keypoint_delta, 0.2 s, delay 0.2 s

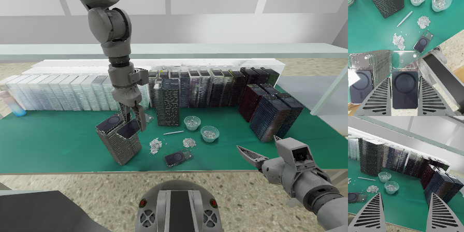R 298 396 331, 3 40 92, 95 -30 10, 119. L -156 378 417, 0 100 -1, 84 0 -54, 73. Base. Camera 688, 0 63 78, 100 0 0

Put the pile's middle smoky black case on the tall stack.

R500500500 L487484497495501508502499499
